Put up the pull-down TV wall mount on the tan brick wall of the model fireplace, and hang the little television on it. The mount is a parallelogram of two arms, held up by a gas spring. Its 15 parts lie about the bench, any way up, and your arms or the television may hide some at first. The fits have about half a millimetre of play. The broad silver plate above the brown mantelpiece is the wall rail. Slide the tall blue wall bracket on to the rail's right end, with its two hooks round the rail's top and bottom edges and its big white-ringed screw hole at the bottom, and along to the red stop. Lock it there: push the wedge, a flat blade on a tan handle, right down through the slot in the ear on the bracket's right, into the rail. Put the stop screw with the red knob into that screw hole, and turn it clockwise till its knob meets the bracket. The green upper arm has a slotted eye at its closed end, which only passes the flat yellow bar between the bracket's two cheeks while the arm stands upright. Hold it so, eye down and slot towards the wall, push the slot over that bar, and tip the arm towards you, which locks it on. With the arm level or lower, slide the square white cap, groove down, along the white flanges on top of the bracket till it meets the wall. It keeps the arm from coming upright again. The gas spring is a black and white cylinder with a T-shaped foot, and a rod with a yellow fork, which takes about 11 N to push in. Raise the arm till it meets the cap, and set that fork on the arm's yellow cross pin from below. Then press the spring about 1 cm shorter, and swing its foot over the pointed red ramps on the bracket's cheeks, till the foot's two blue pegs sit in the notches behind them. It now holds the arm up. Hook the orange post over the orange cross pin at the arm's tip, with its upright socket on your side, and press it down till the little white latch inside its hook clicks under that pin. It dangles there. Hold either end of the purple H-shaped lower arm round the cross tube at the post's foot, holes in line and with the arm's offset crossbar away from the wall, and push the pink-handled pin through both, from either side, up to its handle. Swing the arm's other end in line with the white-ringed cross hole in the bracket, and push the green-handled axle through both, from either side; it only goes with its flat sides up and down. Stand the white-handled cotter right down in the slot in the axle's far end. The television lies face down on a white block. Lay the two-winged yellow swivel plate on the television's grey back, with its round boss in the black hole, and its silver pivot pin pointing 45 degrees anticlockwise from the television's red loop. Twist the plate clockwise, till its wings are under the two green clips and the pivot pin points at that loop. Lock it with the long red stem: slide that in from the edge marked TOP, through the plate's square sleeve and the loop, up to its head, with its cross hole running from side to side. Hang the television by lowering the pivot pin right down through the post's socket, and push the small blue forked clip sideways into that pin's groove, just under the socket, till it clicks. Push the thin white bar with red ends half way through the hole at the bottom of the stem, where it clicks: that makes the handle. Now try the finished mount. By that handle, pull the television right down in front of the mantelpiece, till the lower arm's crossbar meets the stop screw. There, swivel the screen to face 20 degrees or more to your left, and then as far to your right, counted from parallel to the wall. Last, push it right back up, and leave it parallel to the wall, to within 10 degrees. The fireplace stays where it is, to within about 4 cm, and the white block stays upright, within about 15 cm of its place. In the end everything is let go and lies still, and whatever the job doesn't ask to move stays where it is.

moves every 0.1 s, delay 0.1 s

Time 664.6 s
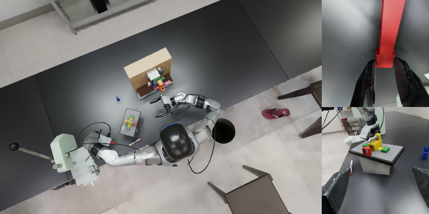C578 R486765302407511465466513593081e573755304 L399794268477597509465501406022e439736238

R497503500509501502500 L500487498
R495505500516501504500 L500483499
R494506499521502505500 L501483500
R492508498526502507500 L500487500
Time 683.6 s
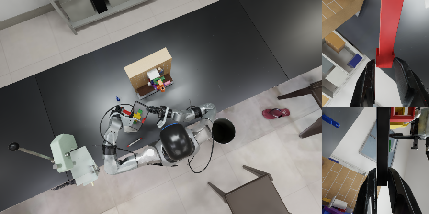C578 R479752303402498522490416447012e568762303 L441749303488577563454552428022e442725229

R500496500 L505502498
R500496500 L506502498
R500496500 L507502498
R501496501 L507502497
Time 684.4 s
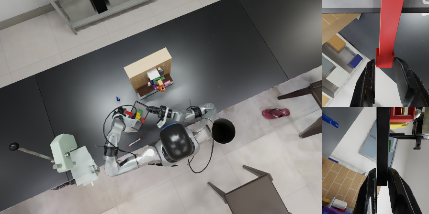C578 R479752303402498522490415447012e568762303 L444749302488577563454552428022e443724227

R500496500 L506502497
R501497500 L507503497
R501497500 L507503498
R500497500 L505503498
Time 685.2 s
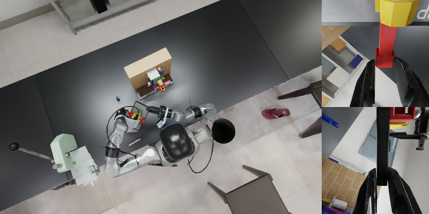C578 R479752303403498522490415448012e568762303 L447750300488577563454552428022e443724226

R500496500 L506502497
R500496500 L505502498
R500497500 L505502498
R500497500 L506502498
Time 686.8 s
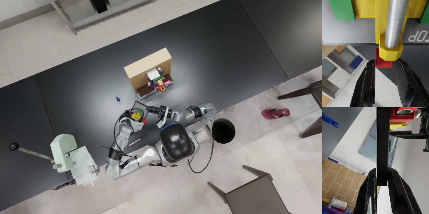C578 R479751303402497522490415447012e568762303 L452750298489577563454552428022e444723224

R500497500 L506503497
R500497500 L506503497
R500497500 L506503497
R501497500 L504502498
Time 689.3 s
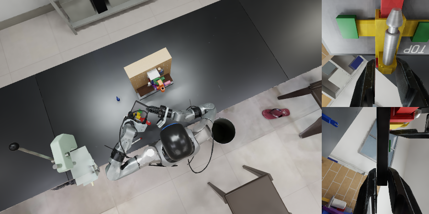C578 R479751303403497522491416447012e568762303 L457751296489576564454553428022e445723223

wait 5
L500501500
L500500500
L500500500499500500514
L501500501500500500512
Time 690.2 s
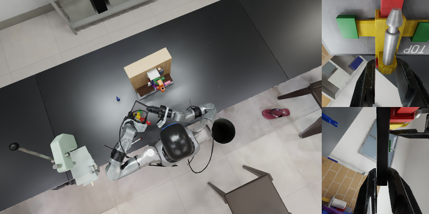C578 R479751303402497522491416447012e568762303 L457751295489577563454552428023e445723223

L500499501500500500508
R500504500 L499497502
R500504499 L499497502
R500504499 L499497502
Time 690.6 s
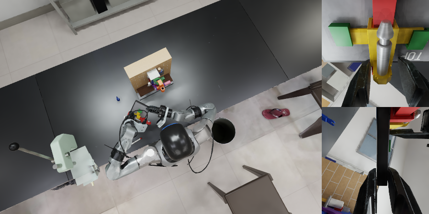C578 R479750303403495522492416447012e567762303 L457752295490578562454551427033e444723224

R500503499 L499497502
R500503500 L499497502
R500503500 L499497502
R500503499 L499497502
R500503499 L499497502
R500503500 L499497502
R500503500 L499497502
R500503500 L499497501
R500503499 L499497501
R500503499 L500497501
R500503499 L499497501
R500503499 L499498501
R500503499 L499498501
R500503499 L499497501
R500503499 L500498501
R500503500 L500498501
R500503500 L499498501
R500503500 L500498500
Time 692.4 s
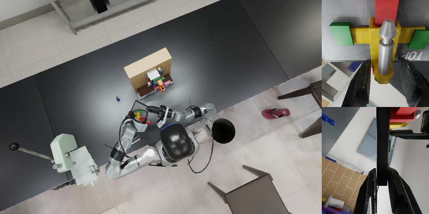C578 R479750303403495522492416447012e567762303 L457752295490578562455552427033e444723224

R500502500 L500498500
R500502500 L500498500
R500502500 L499498500
R500502500 L499498500
R500502500 L499498501
R500502500 L499498501
L499498501
L499498500
L499498500
L499498500
L500498501
L499498501
R506502500498496500490 L497491496
R511504499497492499490 L495484491
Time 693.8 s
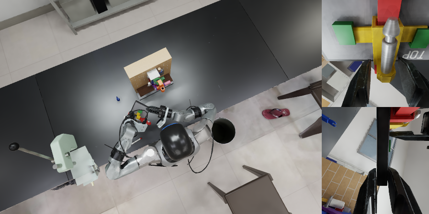C578 R479750303402496521492416447012e568761303 L457752295490578562454551427033e444723223

R509502498497493499490 L495476488502500497500
R503496497498496502490 L497473489501501494500
R500495498498498502490 L500470493500502486500
R500497500 L502469497500502479500
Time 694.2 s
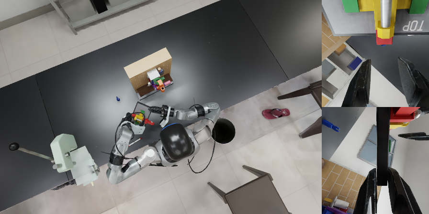C578 R481752302401498516494414449012e573757303 L455743291494578562458554428033e446722220

R508501497495492500490 L503469499499502473500
R516503494492485500490 L504470499499502470500
R519501493483481499490 L504471499499503469495
R516495492476480500490 L503472498500502469495
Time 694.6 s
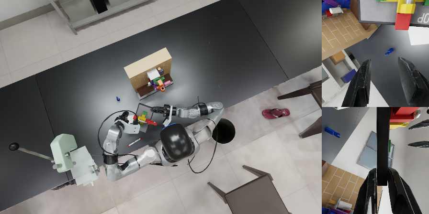C578 R486753301400500502499411455012e578751303 L455734291522577560477563426031e445723223

R511489496471483501490 L503475498500502469500
R507486498469486501490 L504477498499502468500
R504485500468488501490 L504479498499503468500
R504485501469488501490 L504480498499503468500
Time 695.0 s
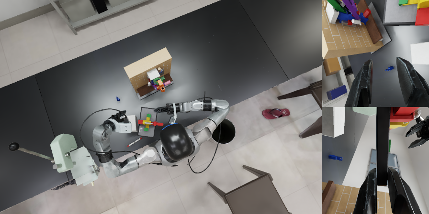C578 R489751299401499485504402483012e581744303 L455727291546567558497566425028e443723226

R504485501469488501490 L504483498499502468500
R503485501468488501490 L504484498499502468500
R502486501468488501490 L504486498499503468500
R501486501468488501490 L504486498500503468500
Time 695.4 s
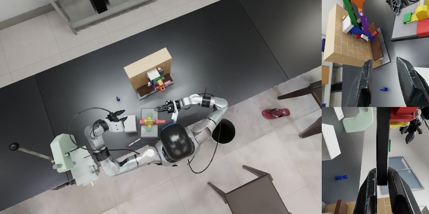C578 R490747298404491473504402518012e578743305 L455724291569547555521560423028e442724228

R500486502468489501490 L504488498500503468500
R500485502468489501490 L504489497501502468500
R499485502469489502490 L502491497501502468500
R498484502469488502490 L503493497501502469500
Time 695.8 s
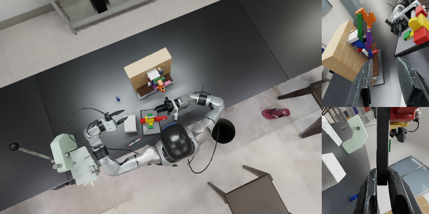C578 R489744296409481464498414552012e574746307 L455723291582520553540545420028e442725228

R496485502469488502490 L503494498502502469500
R495485503469489502490 L503496498501502469500
R494486504469489502490 L502499498501502469500
R494486504470489503490 L501501498501502469500
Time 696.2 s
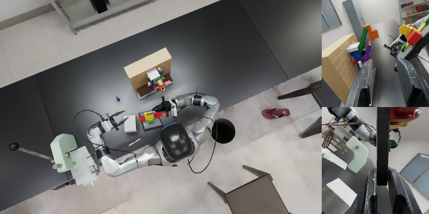C578 R487741295415467460488438578012e569751309 L456727291585490552553523418028e442728226

R493486504470489503490 L503492497506502470500
R492486504470489503490 L506475497513502474500
R490488505470488502490 L505487497508502475500
R488490505471488501490 L504499497504503475500
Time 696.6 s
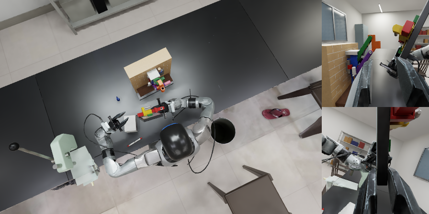C578 R483737293422449463474473593012e561756309 L455731291572454553558497419028e442742224

R485495508472489499490 L503505498502503477500
R483500510473490497490 L503506498501503479500
R481504511475492496490 L503507498500503482500
R482505511478493496490 L503507498500502484500
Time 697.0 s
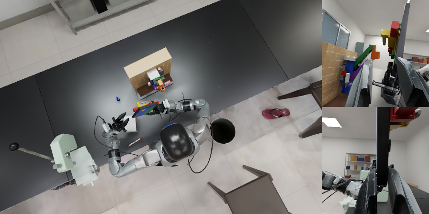C578 R478737294425441470462501592012e555760308 L455736291558438553555482418028e444752223

R484505509482495497490 L503505499501502488500e510524498
R486504509484496497490 L503505499501502491500e511523499
R489502506487497499490 L505502498501502496500
R492500505490497500490 L504500498
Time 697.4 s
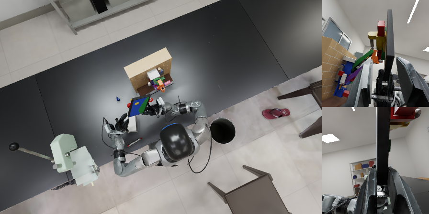C578 R472739295424439478456523587012e550763307 L455740290546429553551472418028e447761222

R495499504494499501490 L504497498
R497498504496500501490 L505496498502502501500e506510501
R499496504 L504496498502502501500e506510501
R501496504 L504495499
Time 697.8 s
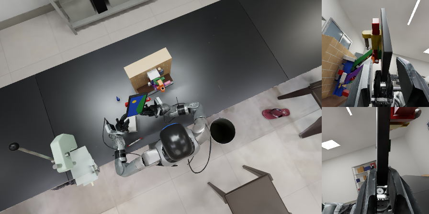C578 R470740295424438480454530583012e548764306 L455741290545428553550471418028e449763222

R501496504 L504495499501502503500
R501496504 L504495498501502502500
R501496504 L504495498502501502500
R501496504 L504494498502501502500
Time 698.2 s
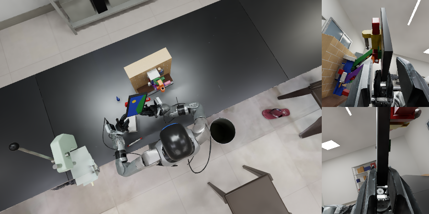C578 R470740295424438481454531583012e548764306 L455741291545428553550470418028e450765222

R501496504 L504494498502501502500
R502496504 L505495498502502502500
R502496503 L505495498502502502500
R501496502 L505495498502502502500
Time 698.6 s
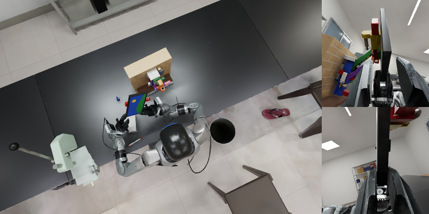C578 R470740296424438481454531583012e548764306 L455741291545428553550471419028e450765222

R501496502 L505495498502502502500
R501497502 L505495498502502502500
R501497502 L505495498502502502500
R501497501 L504495498502501502500
R501497501 L504495498502501502500
R501497501 L504495498
R501497502 L504495499
R501497502 L503496499
R501497502 L503496499
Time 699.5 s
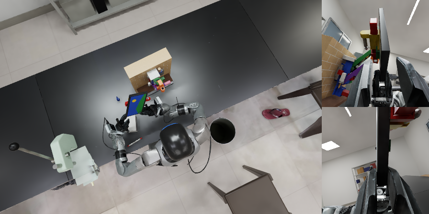C578 R470740296424438481454531583012e548764306 L455740290546428553550471418028e450765222

R501497501 L503496499
R501497501 L503496499
R501497501 L503496499
R501498501 L503496499
R501498501 L502497499
R501498501 L501498499
R501498501
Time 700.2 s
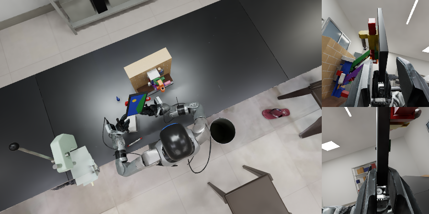C578 R470740296424438481454531583012e548764306 L456740290546428552550472418028e450765222

R501498501
R501498501
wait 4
L502498502
L504497504499500499500
L504496506
L504497506499500498500e507512504
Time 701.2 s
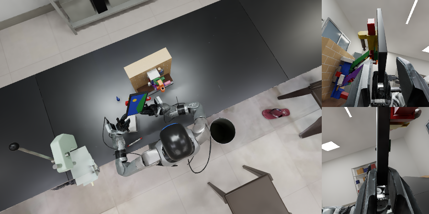C578 R471739296424437482454531583012e548764306 L457738291546428552550473418028e450765222

L505495507e508514505
L507493507
L508491507
L507491507
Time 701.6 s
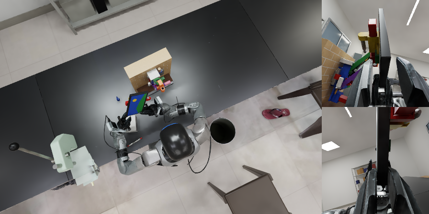C578 R471739296424437481454531583012e548764306 L459737293546428552549472418028e451768224

L505493506
L504496504e506509505
L502499502500500498472e506509504
L501500501500500499472
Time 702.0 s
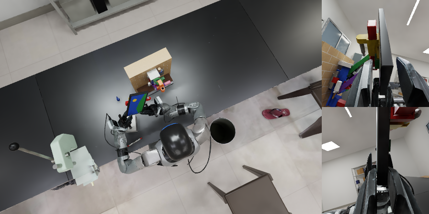C578 R471739296424437481454531583012e548764306 L460734295545428552549472418022e452769225

L501500501499501500486
L501501501499500500489
L501501501499500500489
L500501501499500500489
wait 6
R499501499
R498501499
R499502499500500500514
R499502501500500499512
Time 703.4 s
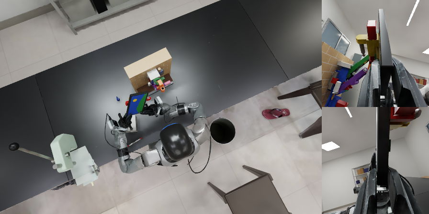C578 R471739296425437482454530583012e548764306 L460734295545428552549471418012e452770225

R499502500500500499509
R500502500 L500498499
R500503500 L500498499
R500503500 L500498499
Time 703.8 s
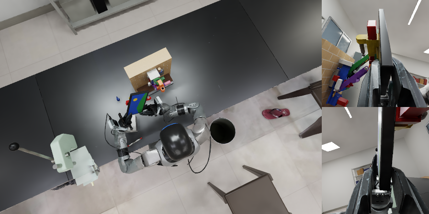C578 R470739296425437482454531583022e548764306 L460735295546429554549470418012e452770225

R500503500 L500498499
R500503500 L500498499
R500503500 L500498499
R500503500 L500498499
R500503500 L500498499
R500503500
R500502500
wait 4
R501509498 L501493504500504502490
R503517496 L502485509499509504490
R506525495503500500500 L509478515496514510490
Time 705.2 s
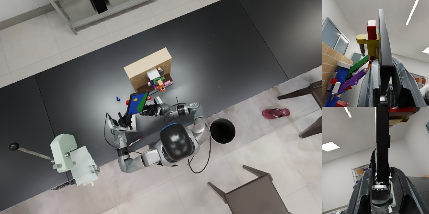C578 R471741296424437482454532583022e549765305 L461732296548428550548473416012e451768227

R509528494506500499500 L514476518493517513490
R516533498512498495500 L522475517491517518490e481473533
R523537501517496490500 L525476516490516520490e485470535
R533542507516494485500 L529481513489512524490
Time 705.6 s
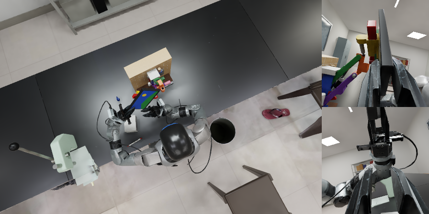C578 R475751296422441477455526585022e552767303 L468721301571441540533478408012e443759238

R538544509513492481500 L530484511490508527490
R544540515507493480540 L530490510490504528490
R547534520502494480540 L529492510491501528490
R551524525496497480540 L525496509492496528490
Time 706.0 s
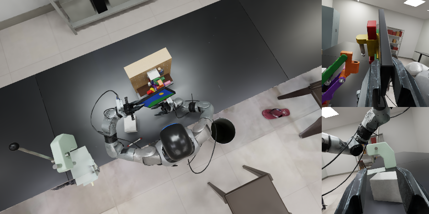C578 R490765301414465463454523586045e565760305 L481712303591472532528482406012e440745248

R552517529493499481527 L523498509493494528490
R551502534488502484515 L518499509495491525490e505470515
R548491539486504487505 L515499508496490522490e507473515
R541477544484507491500 L510500508497488518490
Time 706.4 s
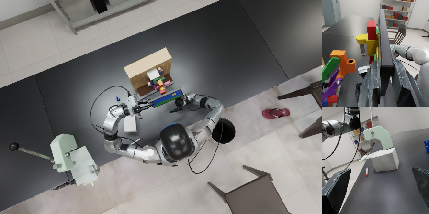C578 R508769311408482464460540583081e576750304 L491709303593506535536490407012e441731254

R533466546484510494500 L508498506499489515490
R525455544486512499500 L505499508498491510490
R520449540488513502500 L504499510498493507490
R520445534490512506500 L498499512499495503490
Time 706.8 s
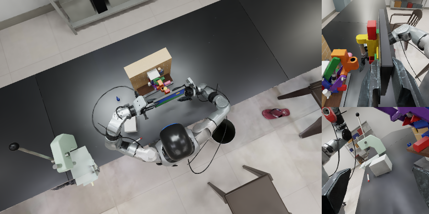C578 R519758325404483477471556577081e582740303 L495708303587524543545498411012e443724257

R523443530493512507500 L492499513499496500490
R526444522497510508500 L490498512500496499490
R528446515499509509500 L492497510500496498490
R528454508500506508500 L495496507501497498490
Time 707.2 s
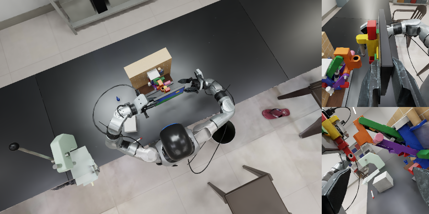C578 R528740334404474491476563574081e587738298 L495709305585527545547498412012e444723258

R527460504501505507500 L496496506501497498490
R524468500502503505500 L496496506
R521475498502502504500 L496496505
R515481498502501502500 L496496505
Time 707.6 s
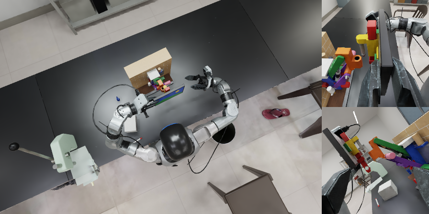C578 R535731334405470494476562575081e589736294 L495709305585527545547498412012e444723258

R511486499 L496496505
R507491501 L496496505
R505494502e501504499 L496496505
R504495502e500504499 L496496505
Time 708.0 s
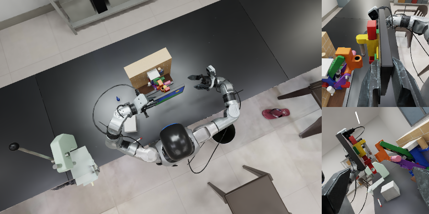C578 R538728333405468493474561575081e590735293 L495709305585527545547498412012e444723258

R503497503 L496497504
R503498503 L496497504
R503498503 L496496504
R503498503 L497496504
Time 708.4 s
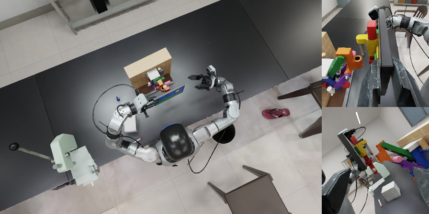C578 R538727333405468493474560575081e590736293 L495709306585526545547498412012e444723258

R503498503 L497497504
R503498503 L497497503
R503498503 L497497503
R503498503 L497497503
R503498503 L497497503
R502498503 L497497503
R502498503 L497497503
R502498502 L497497503
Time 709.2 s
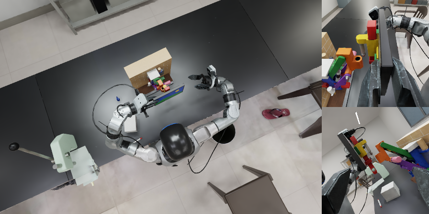C578 R538727333405468494475560576081e590736293 L495709306585526545548498412012e444723258

R502498502 L497497503
R502498502 L497497503
R501498501 L497497503
R501498501 L498498502
R501498501 L499498501
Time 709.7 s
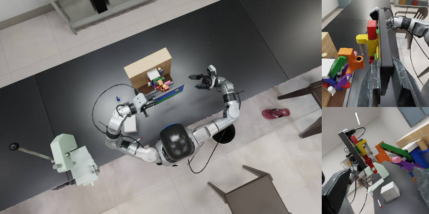C578 R538727334405468494475561576081e590736293 L494709306585526546548497413012e444723258

R502498502
R502498502
R502498502
R502498502
R502498502
R501498501
R501498501
hold
L499502502
L498502503
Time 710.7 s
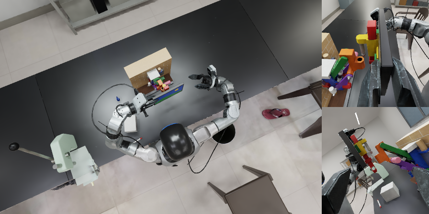C578 R539727334405468494475560576081e590736293 L494708306585525547549498413012e444723258

L498502503
L498503503
L498505504
L498505504
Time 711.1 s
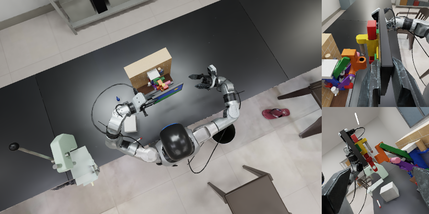C578 R539727334405468495476560576081e590736293 L493708307585525547549499413012e444723258

L498504504
L498504504
L498504503
L499505502
